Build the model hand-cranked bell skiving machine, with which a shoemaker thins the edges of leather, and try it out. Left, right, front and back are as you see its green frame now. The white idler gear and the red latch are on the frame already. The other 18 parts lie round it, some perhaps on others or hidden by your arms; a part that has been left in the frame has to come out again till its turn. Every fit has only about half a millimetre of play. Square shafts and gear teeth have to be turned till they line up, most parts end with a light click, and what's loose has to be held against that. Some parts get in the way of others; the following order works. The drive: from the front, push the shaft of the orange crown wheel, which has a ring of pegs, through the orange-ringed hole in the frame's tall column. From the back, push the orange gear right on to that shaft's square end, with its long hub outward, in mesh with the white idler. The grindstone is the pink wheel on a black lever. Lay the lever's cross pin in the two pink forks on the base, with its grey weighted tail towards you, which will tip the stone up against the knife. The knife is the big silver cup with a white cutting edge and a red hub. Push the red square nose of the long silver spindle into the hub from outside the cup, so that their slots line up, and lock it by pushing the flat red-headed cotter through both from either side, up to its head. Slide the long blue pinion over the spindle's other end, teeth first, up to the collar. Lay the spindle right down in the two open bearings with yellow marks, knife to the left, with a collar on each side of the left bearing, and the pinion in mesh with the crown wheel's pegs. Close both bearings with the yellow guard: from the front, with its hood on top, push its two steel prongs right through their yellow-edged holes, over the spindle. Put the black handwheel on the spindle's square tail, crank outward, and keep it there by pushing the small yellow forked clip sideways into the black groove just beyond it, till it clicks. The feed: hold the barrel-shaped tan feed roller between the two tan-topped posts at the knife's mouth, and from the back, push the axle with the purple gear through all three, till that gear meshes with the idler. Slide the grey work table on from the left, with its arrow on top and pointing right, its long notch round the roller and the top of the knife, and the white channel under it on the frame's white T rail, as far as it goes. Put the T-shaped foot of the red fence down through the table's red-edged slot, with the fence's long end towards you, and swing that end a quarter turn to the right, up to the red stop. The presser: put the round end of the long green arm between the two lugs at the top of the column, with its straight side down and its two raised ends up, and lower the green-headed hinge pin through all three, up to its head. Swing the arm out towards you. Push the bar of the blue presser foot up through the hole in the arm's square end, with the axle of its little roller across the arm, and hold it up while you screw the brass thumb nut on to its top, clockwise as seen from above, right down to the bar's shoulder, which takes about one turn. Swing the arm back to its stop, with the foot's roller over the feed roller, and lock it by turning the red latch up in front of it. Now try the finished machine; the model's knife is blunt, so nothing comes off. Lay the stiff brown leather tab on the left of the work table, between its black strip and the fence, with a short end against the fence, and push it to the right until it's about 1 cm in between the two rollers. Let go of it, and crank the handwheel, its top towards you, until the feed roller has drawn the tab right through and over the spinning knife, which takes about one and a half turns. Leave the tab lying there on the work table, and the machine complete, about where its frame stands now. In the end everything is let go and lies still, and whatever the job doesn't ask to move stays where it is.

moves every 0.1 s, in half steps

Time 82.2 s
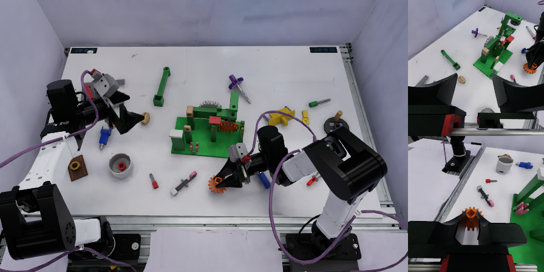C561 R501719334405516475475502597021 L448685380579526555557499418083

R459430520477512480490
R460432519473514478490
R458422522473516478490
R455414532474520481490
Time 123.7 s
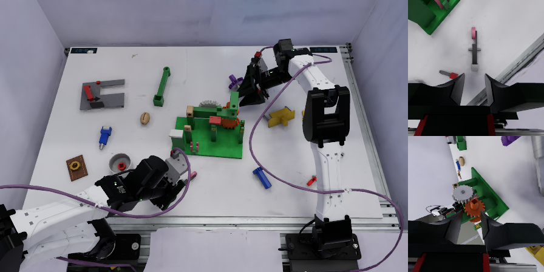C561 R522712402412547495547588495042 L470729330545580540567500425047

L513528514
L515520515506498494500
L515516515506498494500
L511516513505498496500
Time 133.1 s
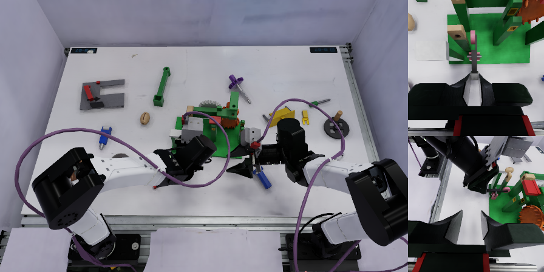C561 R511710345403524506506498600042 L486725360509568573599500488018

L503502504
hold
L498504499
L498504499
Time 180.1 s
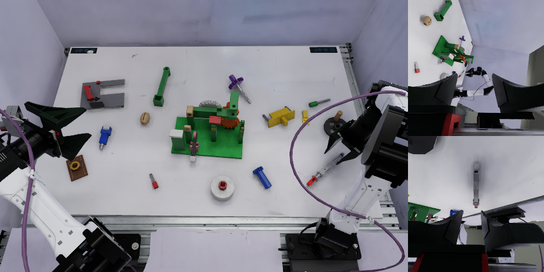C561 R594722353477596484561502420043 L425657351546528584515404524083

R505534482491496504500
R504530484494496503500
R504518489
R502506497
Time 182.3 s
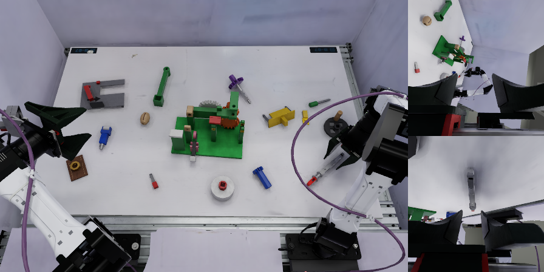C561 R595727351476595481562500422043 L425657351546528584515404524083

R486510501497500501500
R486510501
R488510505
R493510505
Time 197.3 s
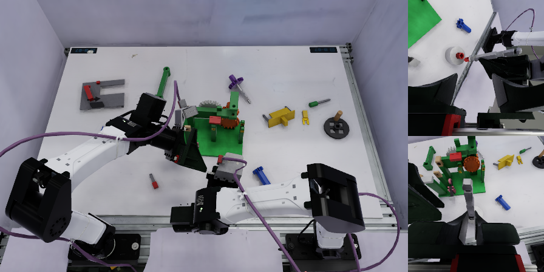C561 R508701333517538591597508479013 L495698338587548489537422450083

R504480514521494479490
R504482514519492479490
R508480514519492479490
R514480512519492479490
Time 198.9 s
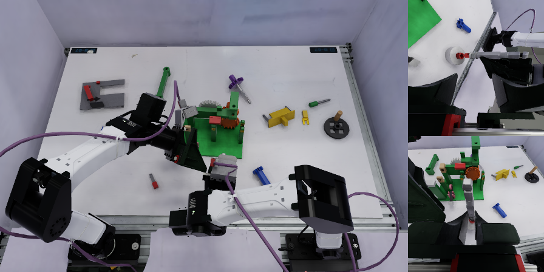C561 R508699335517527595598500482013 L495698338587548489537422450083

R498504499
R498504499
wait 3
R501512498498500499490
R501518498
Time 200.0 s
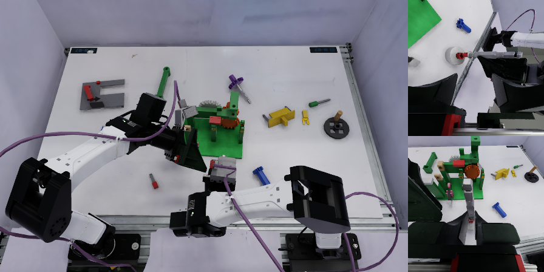C561 R508701335518527595598498482013 L495698338587548489537422450083

R498506499
R498506499
R498506499
R498506499496500503490
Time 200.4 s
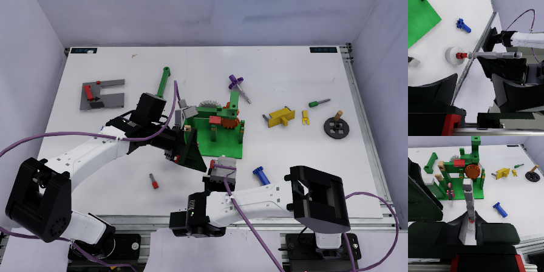C561 R508701335517527595598499482013 L495698338587548489537422450083

R497506498
R498506499
hold
hold
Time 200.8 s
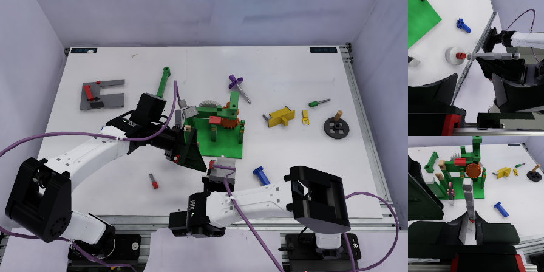C561 R507702335517527595599500483013 L495698338587548489537422450083

R503502499
R503504499
R503504499
R503504499
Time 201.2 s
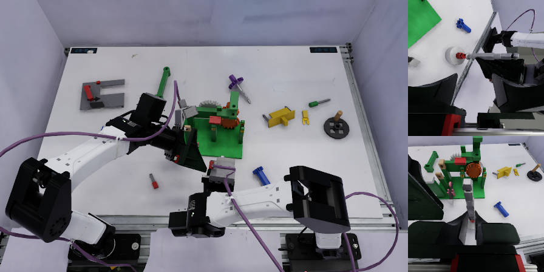C561 R507702335517527595599499483013 L495698338587548489537422450083

R503504499
R503504499
R501504498
hold
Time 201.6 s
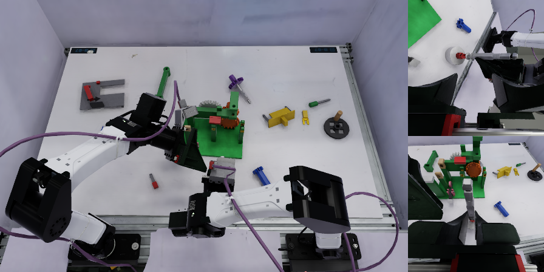C561 R507703335517528595599499483013 L495698338587548489537422450083

R501502498
R503502499
R501504498
hold
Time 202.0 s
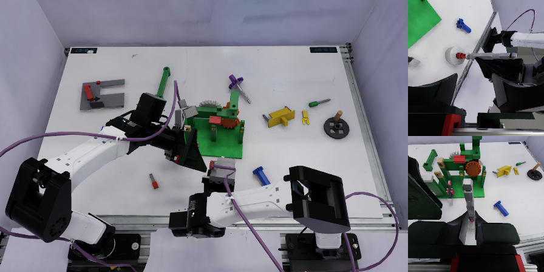C561 R507703335517528594598499483013 L495698338587548489537422450083

R500502500
R502504501
R502504501
R500504500
R497504501
R497504501
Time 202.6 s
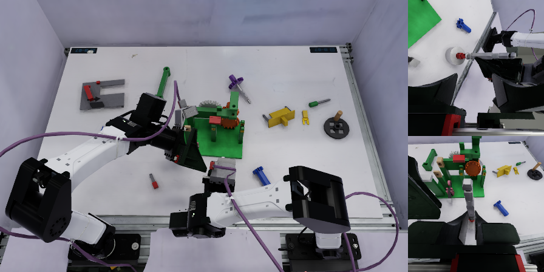C561 R508704335517528594598499483013 L495698338587548489537422450083

R499504502
R500504500
R500504500
hold
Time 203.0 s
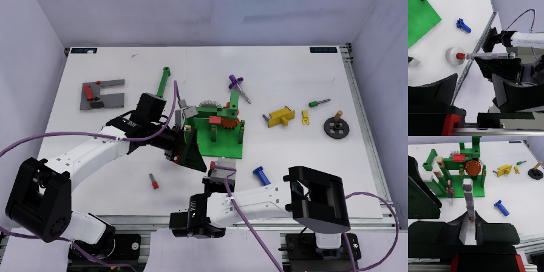C561 R508704335517528594598500483013 L495698338587548489537422450083

R500504500
R500504500
R500504500
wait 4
R498508499502500501490
R498512499
R498518499
R500520500
R498514499
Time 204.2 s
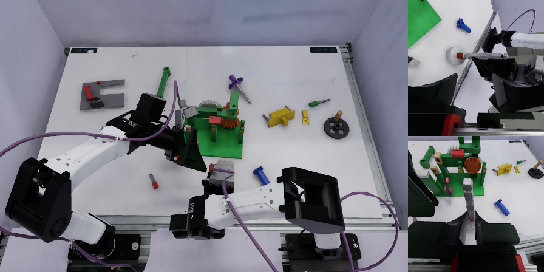C561 R508707335517528594598498483013 L495698338587548489537422450083

R498512499
R498512499
R498514499
R497512498
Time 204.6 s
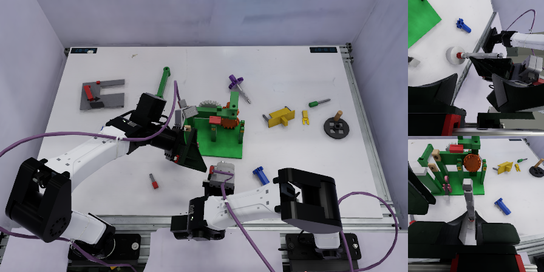C561 R508710335518528594598498482013 L495698338587548489537422450083

R496512500
R496508500
R496510500
R496508500
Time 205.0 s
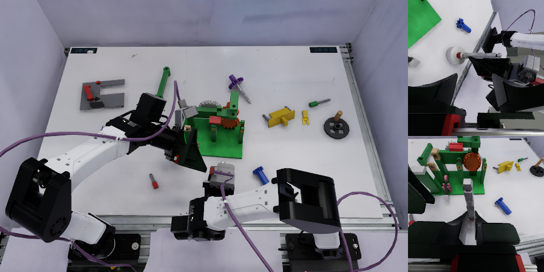C561 R508711335518528594598498482013 L495698338587548489537422450083

R497508498
R497506498
R497506498
R497506498
R497506498
R497504498
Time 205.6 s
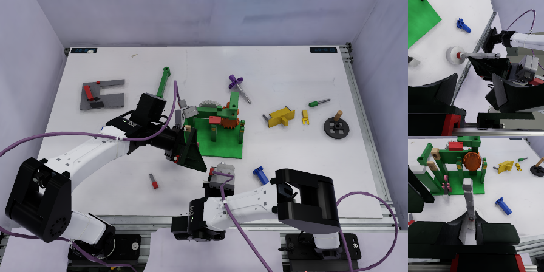C561 R508711335517527595598498483013 L495698338587548489537422450083

R497504498
R497504498
R497504498
R498504499
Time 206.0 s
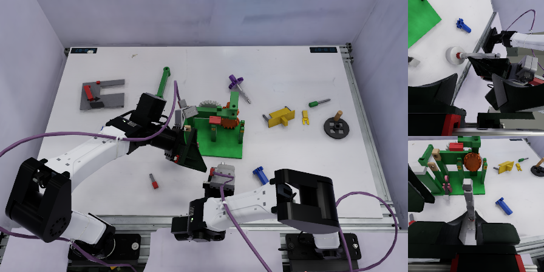C561 R508711335517527595598499483013 L495698338587548489537422450083

R498504499
R499504497
R501504498
R501504498
L492506509495492509500
L486514517491484516500
L475522527484476525500
L470528538481468533500
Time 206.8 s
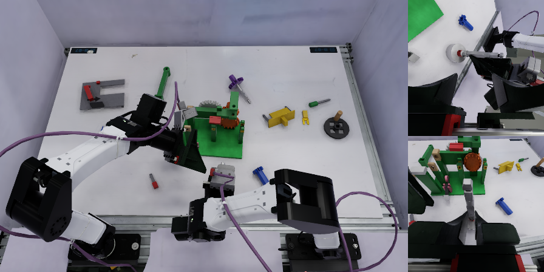C561 R508711335517527595598499483013 L493700338585552489543421456083

L462530547480464539494
L455528551481460542494
L450526548481460542489
L446528543480460544493
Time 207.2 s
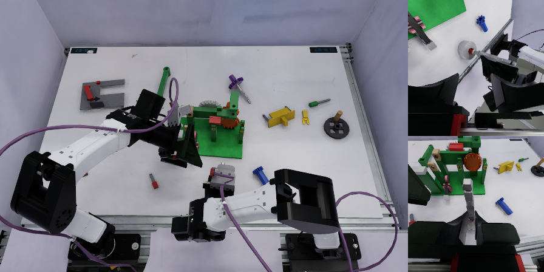C561 R508711335517527595598499483013 L489705343576565494561426472074

L442528538480460544488
R501502498 L438528536481460547493
R500502500 L436526533481460547488
R502500501 L432524531481460547493
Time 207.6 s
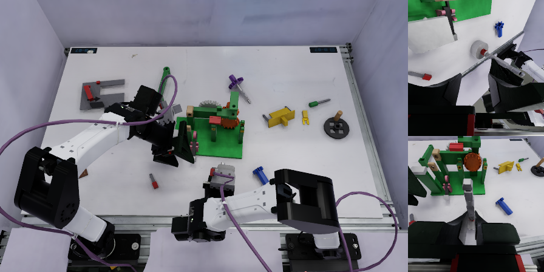C561 R508711335517527595598499483013 L482708346564577498577436490061

L430524527481460547488
L425522524480460548493
R502500501500500500540 L422520520482460549488
R502500501498500499540 L419518518482462549493
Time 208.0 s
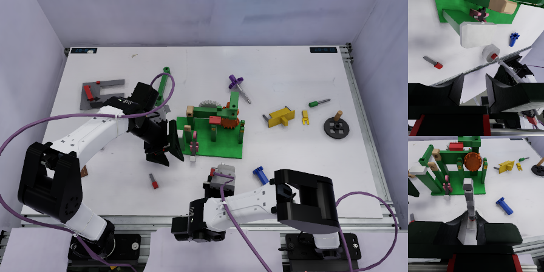C561 R508712335517527595598501482032 L474712349549587499587452509049

R502498501498500499536 L416518515482462552490
R503490504 L414518511481462551495
R503486502503498495500 L411518507481464554495
R503486502503498495500 L408518504481464554500
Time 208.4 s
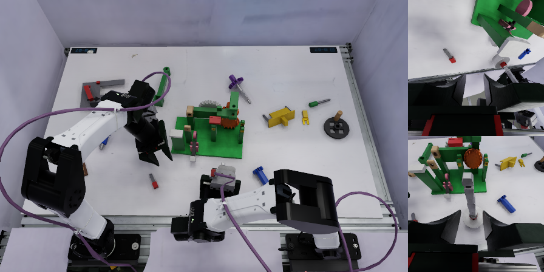C561 R507713335517528594598502482052 L464715350531595496592471526041

R501484498503496495500 L407528498483466555500
R500484496503494495500 L406540496483466555500
R500484496505494496500 L424562489486474545500
R499484497504494497500 L443580484491482536500
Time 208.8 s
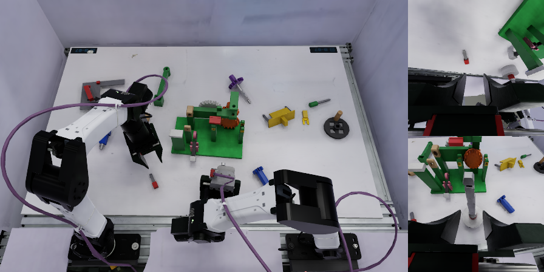C561 R507713334516528594599500483052 L456721349514599492591490539041

R499484497504496500500 L457570483494488527500
R500484500 L469544494498492520500
R500484500 L478518511506494515500
R500482496504494500500 L481508513505496512500
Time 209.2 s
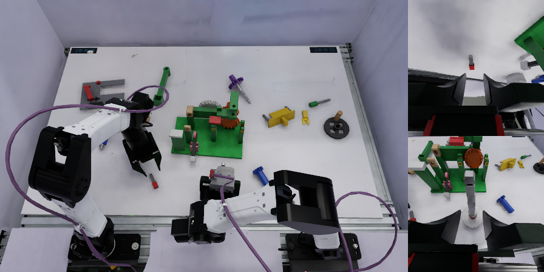C561 R507713334516528595599500484052 L454727347510599489590496542041

R499482490504492500500 L480506507503498511500
R501476473503480499500 L479504504502498513500
R504474461503470499500 L480504503500498512500
R507470456503464499500 L481504501501498510500
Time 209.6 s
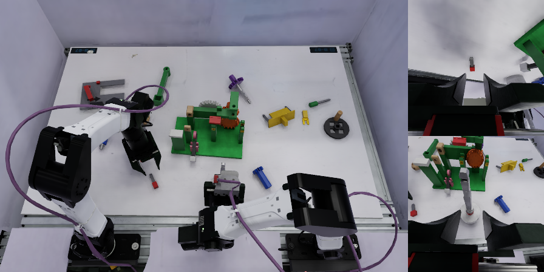C561 R510710329507529596600498493052 L453728348508599491590497543041

R497470460504466505500 L487502499501498507500
R490476469504470505500 L492502498
R489484478505476503500 L495500497
R489488482503480502500 L497500496
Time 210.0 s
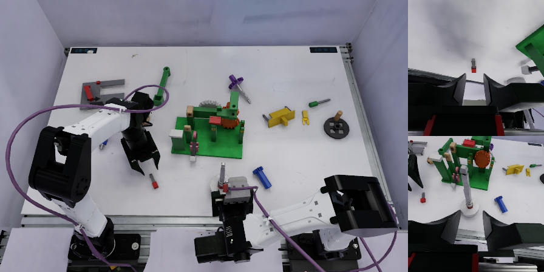C561 R512707323492529595600498509052 L451728348505600491590499543041

R487486486505484503500 L497500496
R487488486505486503500 L498500495
R489488487505486503500 L500500496
R492488486505486503500
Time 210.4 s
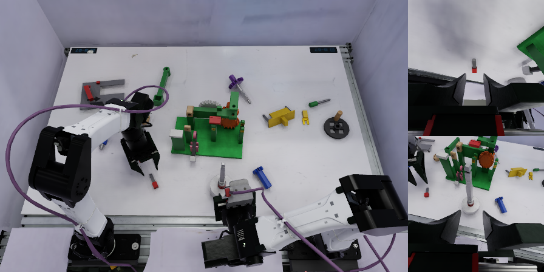C561 R512705321485529594599497517052 L451728348505599491590500543041

R492488489504488505500
R488490493503492506500
R488494498504496505500
R488498500
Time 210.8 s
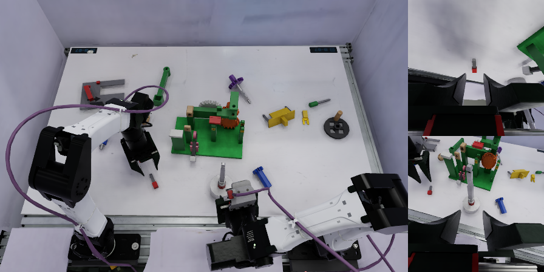C561 R512704320481529594598497521052 L451728348505599491590500543041

R488498500
R488498500504500505500
R490498501
R493500501
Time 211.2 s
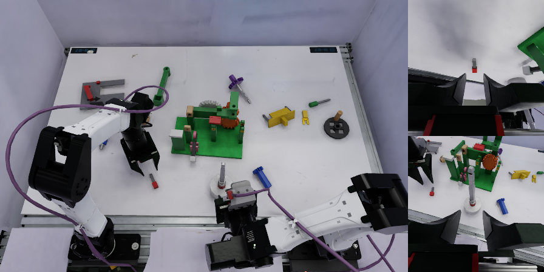C561 R511703320480528594598499521052 L451728348505599491590500543041

R497502501
R499504502
R500504500
hold
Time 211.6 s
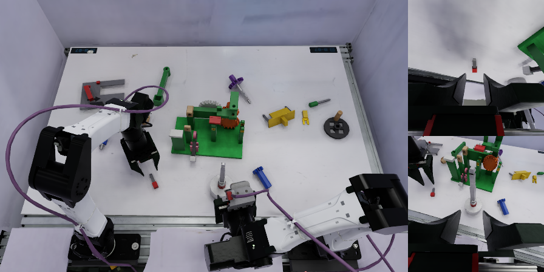C561 R511704320480527594598499521052 L451728348504599491590500543041

hold
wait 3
L502508497497500501500
L507516492
L508516491
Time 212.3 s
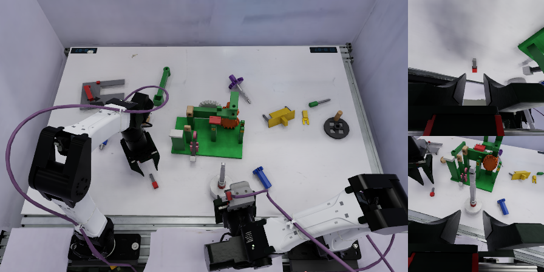C561 R511704320480527594598499521052 L451729347504599490590501544041

L506518490496500500500
L505514498
L508512502
L507510504
L507510504
L506518501
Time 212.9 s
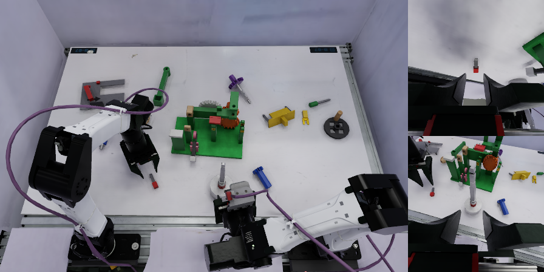C561 R511704320480527594598499521052 L451729346504599489589502545041

L506526501501502498500
L507532499
L508532498
L509530500504502497500
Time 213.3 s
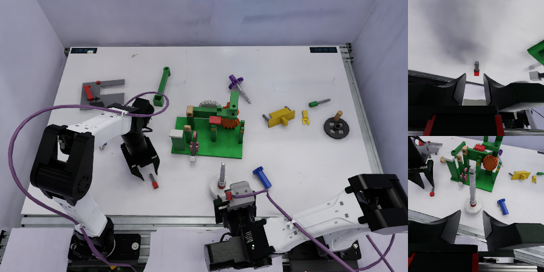C561 R511704320480527594598499521052 L450733345504599488589502545041

L511526501
L511526501
L511524501
L512524500
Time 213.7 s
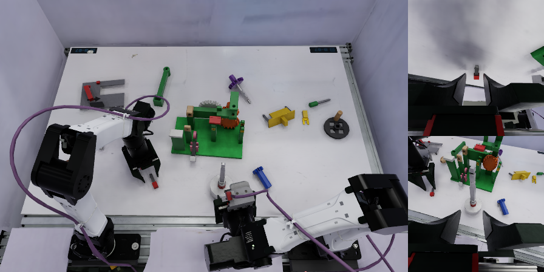C561 R511704320480527594598499521052 L451736345504599489589501545041

L510520499
L510514503
L510508503
L508506502
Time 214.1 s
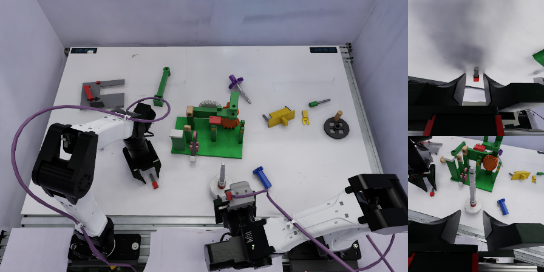C561 R511704320480527594598499521052 L451737345504599489589501545041

L508506502
L508506502
L506506501501502498460
L504504500501500498460
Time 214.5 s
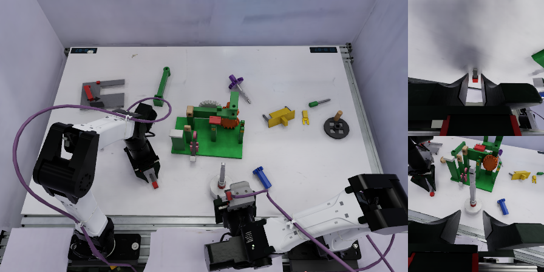C561 R511704320480527594598499521052 L452738345504599490590501544019

L503502499501500498473
L501500498500500500492
L501500498500500500492
L501500498500500500492
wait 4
R491486504496502503500 L501492498
R483470506494504503500 L501482498
R472444509490506506500 L503468502501496498492
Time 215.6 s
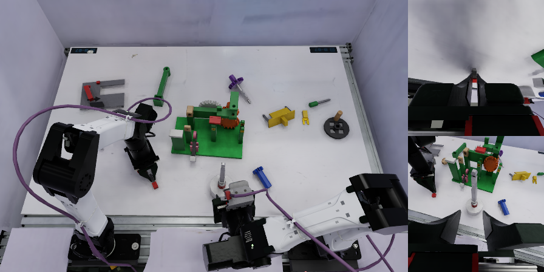C561 R509701320479527594598501521052 L452738345504599490590501544009

R466430511487506507500 L507454504500494496492
R473430515485508503500 L508444507501492494492
R478432520483506502500 L515434518504486489492
R480434523479506500500 L523430529504478484492
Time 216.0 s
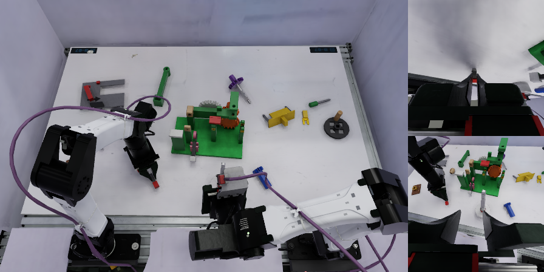C561 R502688322481530593598511516052 L453734344507599489588499547009

R483440527478504499500 L525432530505474482492
R472442542472504505493 L530424533504468477492
R461448554466504511493 L532416536501462473492
R452464565468500516492 L533410539502460471492
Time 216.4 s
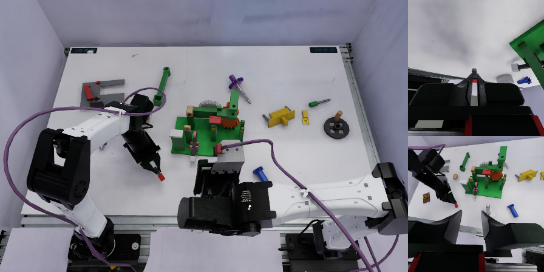C561 R498676329484539591597521508046 L458727348517598491581491559009

R439478567470496520500 L534410537502462471492
R434496560476490519500 L529418530501466473492
R429494561481486521500 L527420526499468474492
R426482566487484527500 L523420529499468474492
